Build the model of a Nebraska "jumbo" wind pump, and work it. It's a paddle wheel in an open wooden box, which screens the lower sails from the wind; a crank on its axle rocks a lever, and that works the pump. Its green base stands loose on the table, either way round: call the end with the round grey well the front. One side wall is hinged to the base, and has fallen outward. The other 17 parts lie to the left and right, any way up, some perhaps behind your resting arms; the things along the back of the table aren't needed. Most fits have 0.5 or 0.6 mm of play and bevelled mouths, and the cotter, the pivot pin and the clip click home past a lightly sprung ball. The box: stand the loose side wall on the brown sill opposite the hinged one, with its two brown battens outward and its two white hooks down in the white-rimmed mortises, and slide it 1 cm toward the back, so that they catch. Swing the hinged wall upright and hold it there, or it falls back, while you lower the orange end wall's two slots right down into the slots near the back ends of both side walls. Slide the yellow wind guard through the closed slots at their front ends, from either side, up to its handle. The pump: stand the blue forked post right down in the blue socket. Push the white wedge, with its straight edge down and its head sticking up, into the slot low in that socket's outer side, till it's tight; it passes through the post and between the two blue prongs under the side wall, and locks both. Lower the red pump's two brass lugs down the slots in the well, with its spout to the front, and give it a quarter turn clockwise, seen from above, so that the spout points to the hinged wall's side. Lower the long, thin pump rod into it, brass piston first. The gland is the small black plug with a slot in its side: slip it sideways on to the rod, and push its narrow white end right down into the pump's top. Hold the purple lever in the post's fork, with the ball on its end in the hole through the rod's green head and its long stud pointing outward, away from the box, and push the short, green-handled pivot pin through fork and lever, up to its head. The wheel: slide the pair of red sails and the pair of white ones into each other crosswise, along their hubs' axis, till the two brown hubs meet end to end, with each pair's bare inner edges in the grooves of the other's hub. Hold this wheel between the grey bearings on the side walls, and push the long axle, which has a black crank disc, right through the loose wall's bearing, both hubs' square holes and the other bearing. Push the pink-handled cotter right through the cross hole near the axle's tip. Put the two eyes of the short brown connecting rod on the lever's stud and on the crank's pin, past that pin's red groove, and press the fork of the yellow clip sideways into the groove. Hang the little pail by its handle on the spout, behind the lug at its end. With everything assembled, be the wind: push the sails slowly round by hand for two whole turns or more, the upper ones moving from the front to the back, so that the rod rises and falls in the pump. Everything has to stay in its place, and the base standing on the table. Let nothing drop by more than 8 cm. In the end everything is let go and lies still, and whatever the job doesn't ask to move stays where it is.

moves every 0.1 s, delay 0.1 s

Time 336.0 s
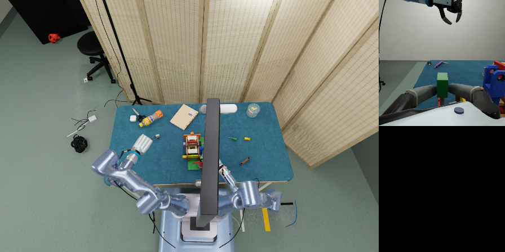C560 R516813365400499498498499600015e607776289 L430783376495595532551475582019e412695321

hold
hold
hold
hold
R507500500
R513500500
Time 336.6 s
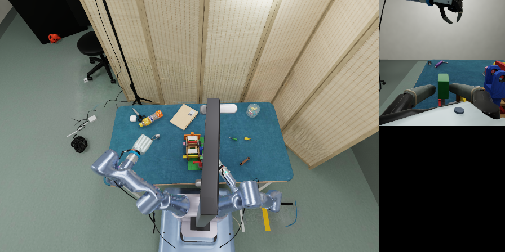C560 R516813365400500498498499600019e607776289 L430783376495595532551475582019e412695321

R510500500
R508501500
R508500499
R509501500
R507501499
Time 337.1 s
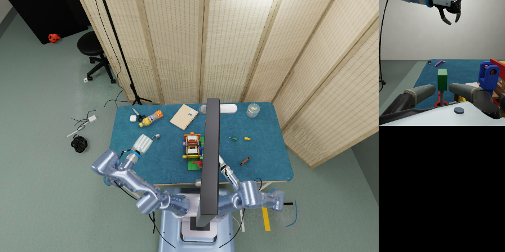C560 R521813365400500498498499600019e610774290 L430783376495595532551475582019e412695321

R507501499
R508501500
R507500500
R503500500
hold
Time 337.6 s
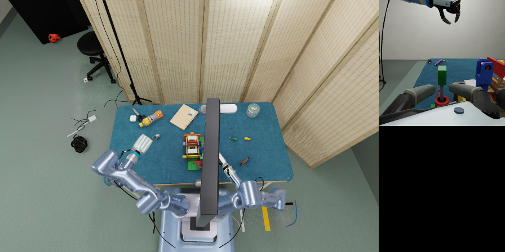C560 R524813365400500498498499600019e612771290 L430783376495595532551475582019e412695321

hold
hold
R508496501503499495500 L493509497499496503519
R515492503505499489500 L487518494499493505519
R520490505506499485500 L483526490497490505512
R521490505505499486500 L481529489497489505505
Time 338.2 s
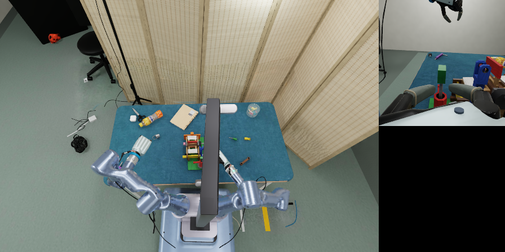C560 R528811366401511497496494600019e614768290 L426787375487594531547478586033e410698322

R518492504504499489500 L485524491498491504500
R516493504504499489500 L485524490498491504500
R517493503505499488500 L482526488497489506500
R517492504505499489500 L482527487497489506500
R518492504504499488500 L483526486497490505500
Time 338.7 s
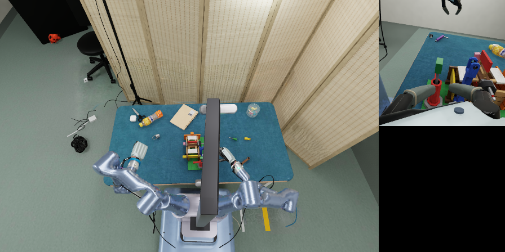C560 R536807368405532497492486599019e620760287 L416799370471593524533486593034e406710325

R518491504504499487500 L481527485498489505500
R517491504504499488500 L481525485498489505500
R517492504505499489500 L482525485498489506500
R518492504505499488500e504487490 L480525484497489507500
R517492504505499488500e503489489 L482524484497490505500
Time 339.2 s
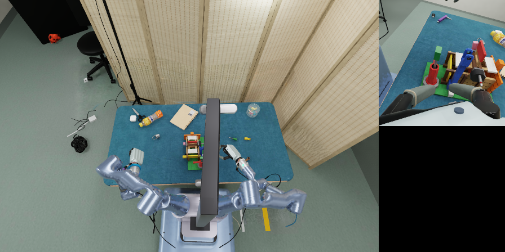C560 R545803370416554499485478596019e624751284 L405812362455588513515493599034e404727326

R516492503505499488500 L482523483498490506500
R517492503505499487500 L480524482498489507500
R516492504504499488500 L483523482498489506500
R517491504504499488500 L483522482498489506500
R518491504505499487500 L482523480498489507500e498530486
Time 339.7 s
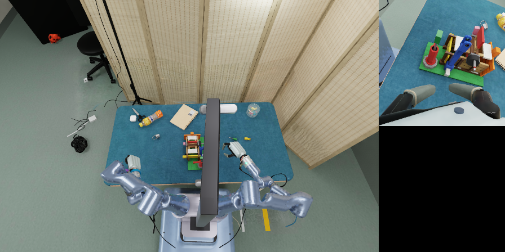C560 R552799372428569502478474594019e625746280 L396822355444583502499497600034e403740324

R517492503505499489500 L483521480498490506500e498526484
R517491503505499488500 L483521479498489505500
R520490504506498485500 L481521478498488507500
R515491504504499490500 L487516483498492505500
R517492504504499487500 L491513485499493504500
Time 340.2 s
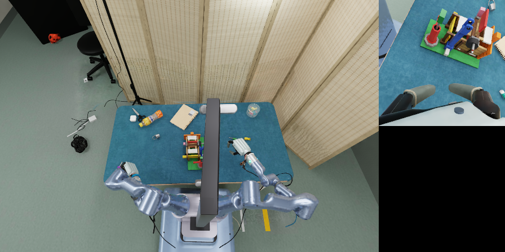C560 R561795374445583509470470591019e626738278 L387832345436576488481500598034e404752318

R521490504506498484500 L490512486499493505500
R524487505507498483500 L494510489499495503500e500512488
R525488505508498481500 L499504496e497504491
R524487505507499482500 L501501499
R523488505506499483500
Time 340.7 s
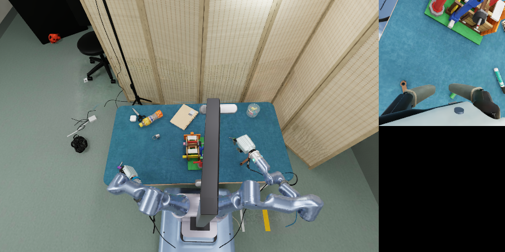C560 R572789377471594519457470585019e627732275 L383835341433572482473499596034e404758314

R514493503504499491500
R512494502503499492500
R515494502504499489500
R514493503504499490500
R510495502503499492500 Le496499494
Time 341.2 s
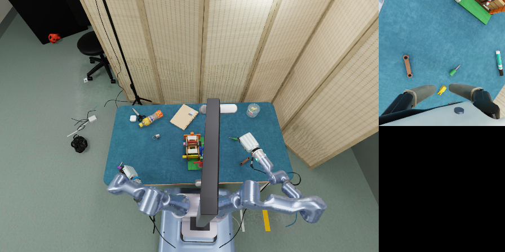C560 R579786379489596526450472582019e626727273 L383835341433572482473499596034e404758314

R509495502503499493500 Le496499493
R508496502502500495500
R507496502502500495500
R507497501502500495500
R506497501502499495500
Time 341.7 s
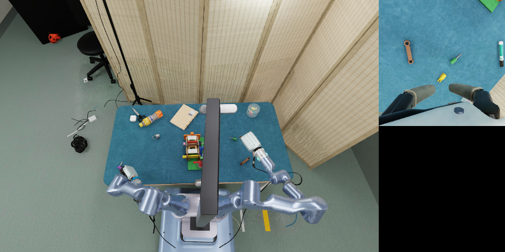C560 R583784380499595530446474580019e626725273 L384836341433572482473500596034e403758312

R506497501502499496500
R505498501
R502500500 Le497499496
Le497499496
hold
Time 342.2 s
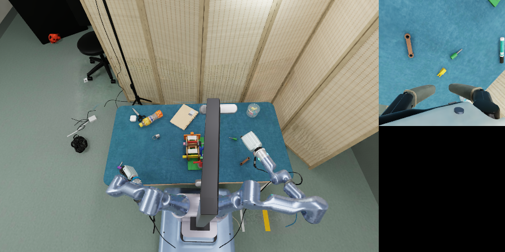C560 R585783380503594533444475579019e626723273 L384835341433572482473500596034e403758311

hold
L499510500
L498518499
L499520498
L499516498
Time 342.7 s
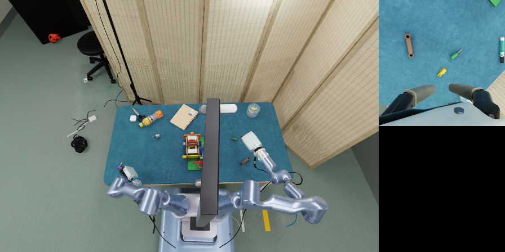C560 R585783380503594533444475579019e626723273 L383839341433572482473499596034e404760310

L497512498
L495509498
L495507498
L496506499
L496506498
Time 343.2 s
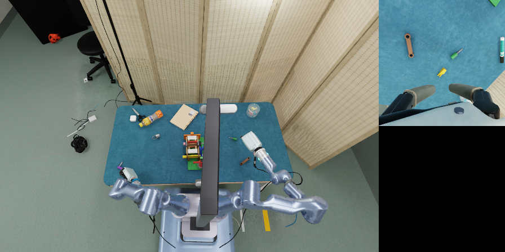C560 R585783380503594533444475579019e626724273 L381845340433572482473500596034e405763308

L495506498
L496505498
L499503499500500500462
L501501500500500500462
L501501500500500500479
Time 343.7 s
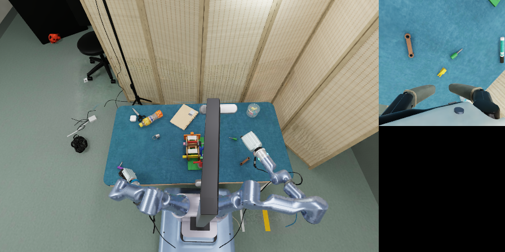C560 R585783380503594533444475579019e626724273 L379846339433572482473500596024e405763308

L500501500500500500479
L501501500500500500479
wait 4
L500494500
L500488500
L499478501
L498471502
L498480502
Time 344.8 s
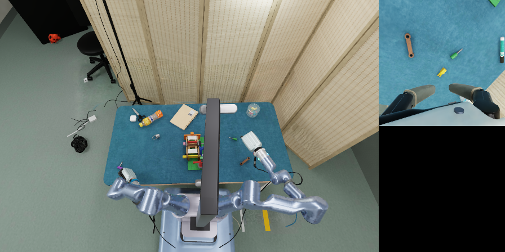C560 R585783380503594533444475579019e626724273 L380841339434573481473500596024e404761308

L497491502
L499498501
L499498502
L500499501
L500499501
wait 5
L504494512501504498490
L508488522503508497490
L512483528505510497490
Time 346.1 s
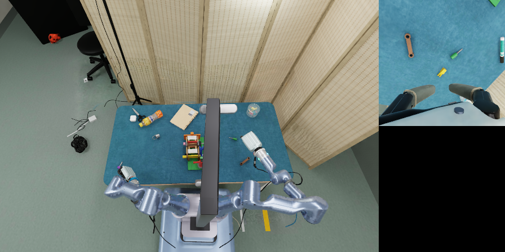C560 R585783380503594533444475579019e626724273 L381836342434574485476499597024e402756310

L515483527505511497490
L515484525504510497490
L518484523504511497490
L522484523505512498490
L524484522506512499490
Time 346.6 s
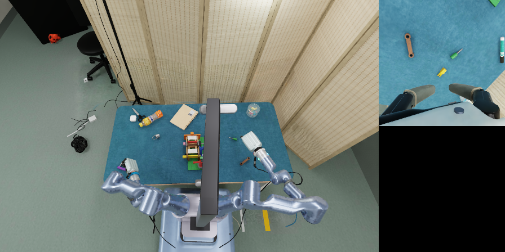C560 R585783380503594533444475579019e626724273 L389828355437578503495491600024e401750314

L526485519506511499490
L529486517506512500490
L531487515506512500490
L534490512506512501490
L535492509506511501490e503512496
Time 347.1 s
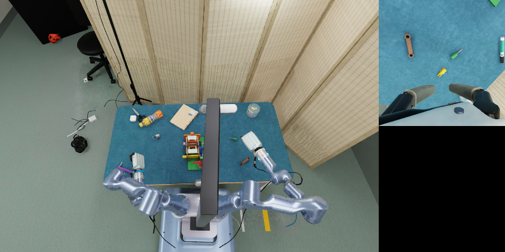C560 R585783380503594533444475579019e626724273 L403821364439576525516481597024e402750317

L536494508506511501490e502513494
L520497504504506500490
L522499502504506501490
L529497502505509503490
L538498503505511502490e505515494
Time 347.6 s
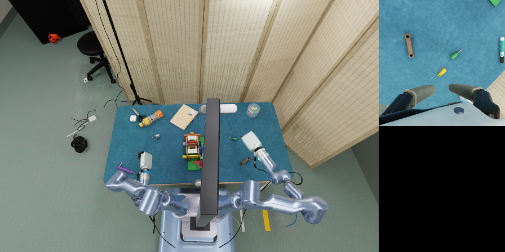C560 R585783380503594533444475579019e626724273 L417818368442570541532474591024e404755317

L524498503503507501490e499508491
L523500500503506501490
L529500499505508504490
L539501499505511503490
L526500500503507501490e503510493
